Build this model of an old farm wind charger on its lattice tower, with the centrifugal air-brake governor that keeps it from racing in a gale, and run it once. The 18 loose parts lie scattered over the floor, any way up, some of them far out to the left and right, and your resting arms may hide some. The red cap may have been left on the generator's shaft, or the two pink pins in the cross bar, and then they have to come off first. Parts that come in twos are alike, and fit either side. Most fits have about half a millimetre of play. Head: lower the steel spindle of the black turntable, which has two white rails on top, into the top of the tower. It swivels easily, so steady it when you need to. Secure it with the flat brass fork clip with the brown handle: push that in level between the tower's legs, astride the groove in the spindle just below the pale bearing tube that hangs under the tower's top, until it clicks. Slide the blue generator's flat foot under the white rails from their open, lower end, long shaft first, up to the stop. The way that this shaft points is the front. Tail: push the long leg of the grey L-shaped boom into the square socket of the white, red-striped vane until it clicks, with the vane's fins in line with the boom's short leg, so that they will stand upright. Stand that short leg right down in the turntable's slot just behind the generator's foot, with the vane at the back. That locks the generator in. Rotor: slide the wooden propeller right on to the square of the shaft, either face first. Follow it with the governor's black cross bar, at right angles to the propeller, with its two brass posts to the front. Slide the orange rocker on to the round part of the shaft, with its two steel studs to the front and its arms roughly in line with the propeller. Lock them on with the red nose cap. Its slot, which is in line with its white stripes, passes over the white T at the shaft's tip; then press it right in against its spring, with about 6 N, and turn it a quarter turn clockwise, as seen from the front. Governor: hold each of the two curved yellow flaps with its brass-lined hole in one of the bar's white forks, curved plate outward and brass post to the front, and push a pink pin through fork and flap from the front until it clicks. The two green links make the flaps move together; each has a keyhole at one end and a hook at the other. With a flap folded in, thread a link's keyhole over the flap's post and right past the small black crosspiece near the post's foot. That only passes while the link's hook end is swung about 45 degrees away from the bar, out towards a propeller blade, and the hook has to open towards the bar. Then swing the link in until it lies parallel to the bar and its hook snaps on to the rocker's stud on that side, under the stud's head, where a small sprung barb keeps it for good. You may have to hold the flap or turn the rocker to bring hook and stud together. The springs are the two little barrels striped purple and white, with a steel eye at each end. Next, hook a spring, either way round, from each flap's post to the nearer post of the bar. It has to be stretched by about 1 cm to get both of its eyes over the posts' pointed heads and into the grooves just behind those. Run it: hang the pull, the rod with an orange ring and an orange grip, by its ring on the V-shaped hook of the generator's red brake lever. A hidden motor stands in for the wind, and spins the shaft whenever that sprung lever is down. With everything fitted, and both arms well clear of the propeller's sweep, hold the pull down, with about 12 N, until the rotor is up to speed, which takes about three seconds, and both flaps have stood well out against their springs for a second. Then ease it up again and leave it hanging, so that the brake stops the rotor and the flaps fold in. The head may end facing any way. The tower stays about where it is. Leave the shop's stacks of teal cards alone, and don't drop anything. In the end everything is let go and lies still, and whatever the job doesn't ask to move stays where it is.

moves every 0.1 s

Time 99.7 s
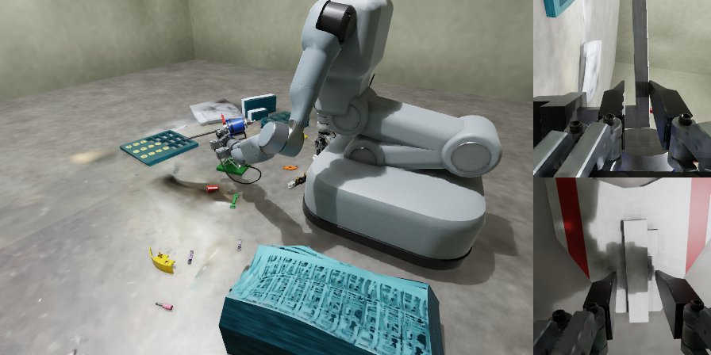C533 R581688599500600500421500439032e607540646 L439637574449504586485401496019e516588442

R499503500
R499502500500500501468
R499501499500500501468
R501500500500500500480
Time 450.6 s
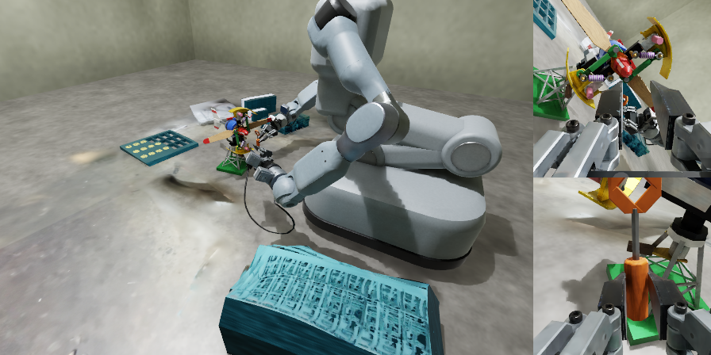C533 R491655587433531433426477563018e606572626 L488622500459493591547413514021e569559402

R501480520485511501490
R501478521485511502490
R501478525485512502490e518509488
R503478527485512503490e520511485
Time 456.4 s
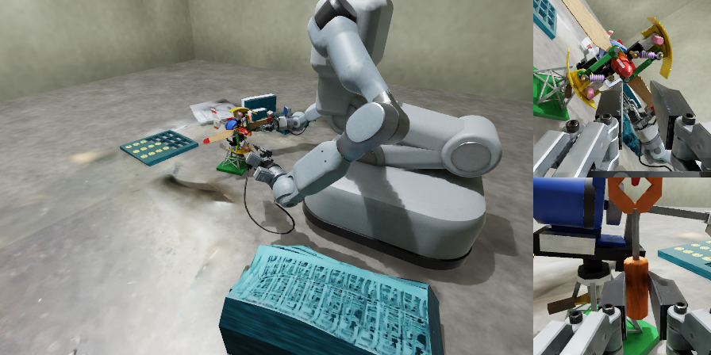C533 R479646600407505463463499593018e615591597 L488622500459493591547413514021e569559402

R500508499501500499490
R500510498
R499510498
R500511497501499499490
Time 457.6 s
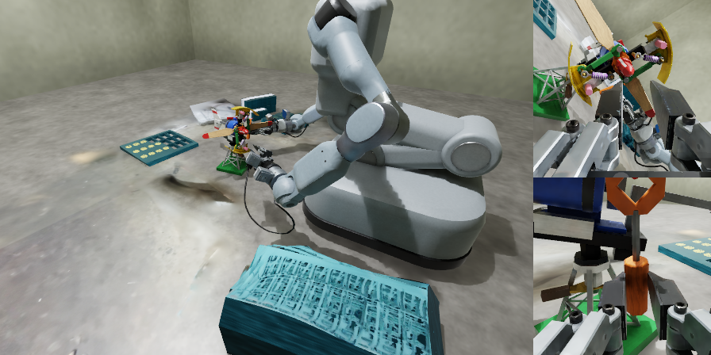C533 R478650600408506462462496592018e610593594 L488622500459493591547413514021e569559402

R504508498
R504508498
R504508498
R504508498
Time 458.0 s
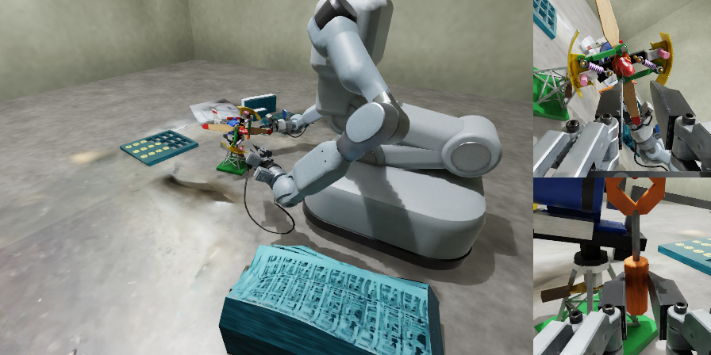C533 R478650600407506463462496593018e610593594 L488622500459493591547413514021e569559402

R504508498
R504508498
R504508498
R504508498
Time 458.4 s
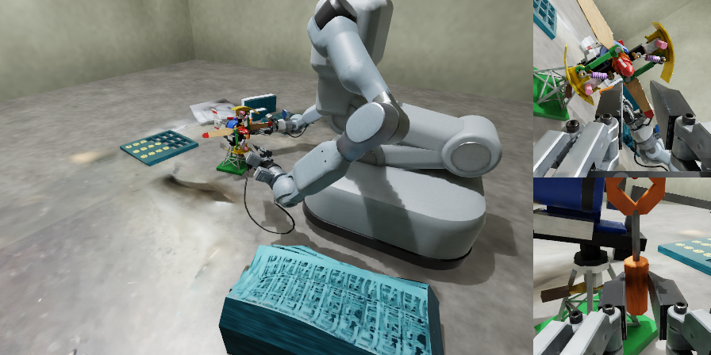C533 R478650600407506463462496593018e610593594 L488622500459493591547413514021e569559402

R504508498
R504508498
R504508498
R504508498
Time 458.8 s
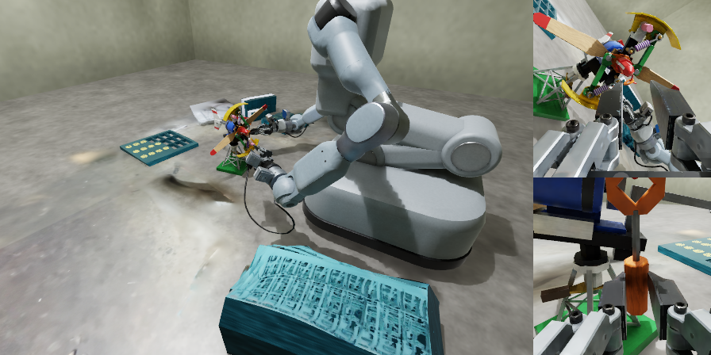C533 R478650600407506463462496593018e610593594 L488622500459493591547413514021e569559402

R504508498
R504508498
R504508498
R504508498
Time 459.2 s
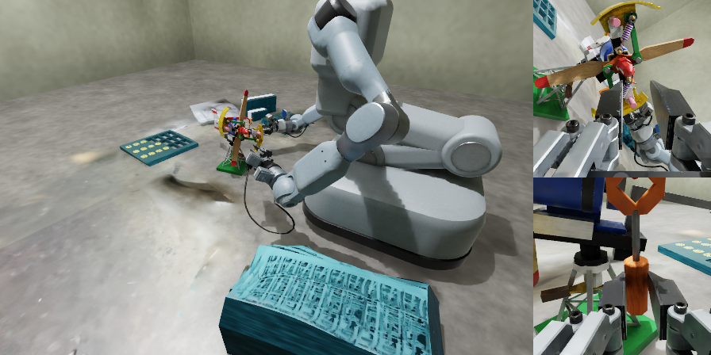C533 R478650600407506463462496593018e610593594 L488622500459493591547413514021e569559402

R504508498
R504508498
R504508498
R504508498
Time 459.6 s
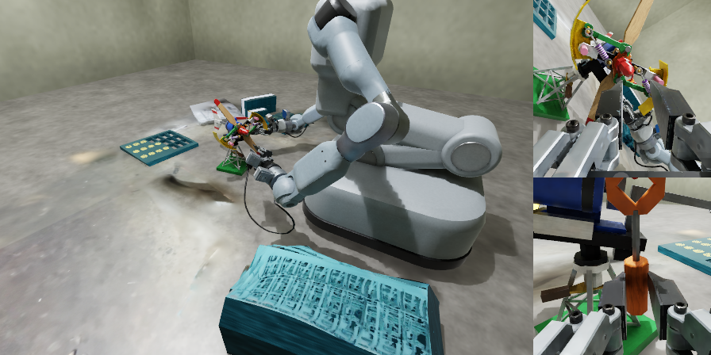C533 R478650600407506463462496593018e610593594 L488622500459493591547413514021e569559402

R504508498
R504508498
R504508498
R504508498
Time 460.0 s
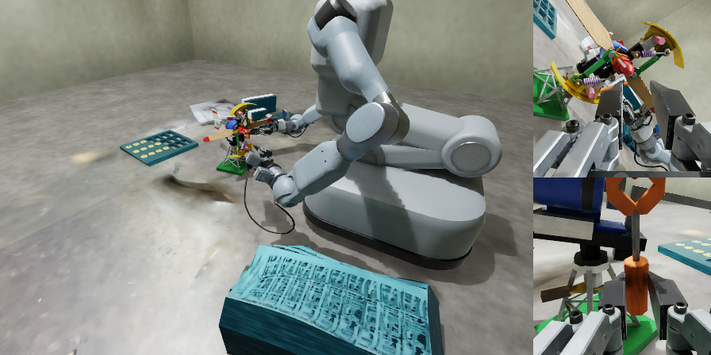C533 R478650600407506463462496593018e610593594 L488622500459493591547413514021e569559402

R504508498
R504508498
R504508498
R504508498
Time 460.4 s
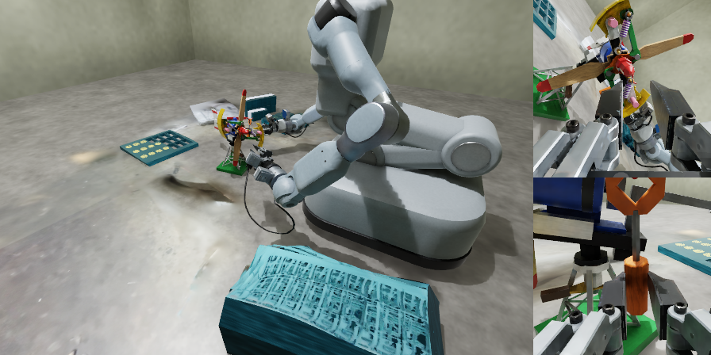C533 R478650600407506463462496593018e610593594 L488622500459493591547413514021e569559402

R504508498
R504508498
R504508498
R504508498
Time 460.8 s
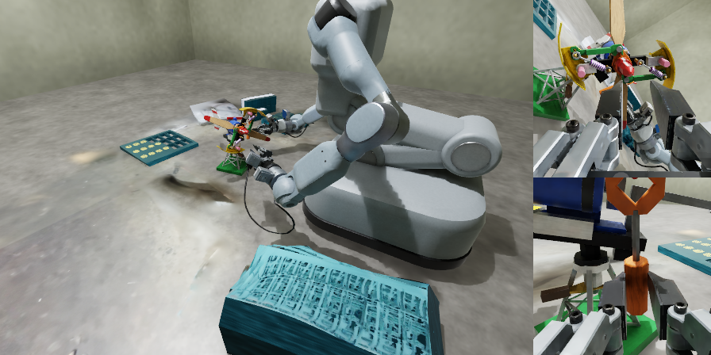C533 R478650600407506463462496593018e610593594 L488622500459493591547413514021e569559402

R504508498
R504508498
R504508498
R504508498
R504508498
R504508498
R504508498
R504508498
R504508498
R504508498
R504508498
R504508498
R504508498
R504508498
R504508498
R504508498
R504508498
R504508498
R504508498
R504508498
R504508498
R504508498
R504508498
R504508498
R504508498
R504508498
R504508498
R504508498
R504508498
R504508498
R504508498
R504508498
R504508498
R504508498
R504508498
R504508498
R504508498
R504508498
R504508498
R504508498
R504508498
R504508498
R504508498
R504508498
R504508498
R504508498
R504508498
R504508498
R504508498
R504508498
R504508498
R504508498
R504508498
R504508498
R504508498
R504508498
R504508498
R504508498
R504508498
R504508498
R504508498
R504508498
R504508498
R504508498
R504508498
R504508498
R504508498
R504508498
R504508498
R504508498
R504508498
R504508498
R504508498
R505505498
R505503499
R506500499499499497490
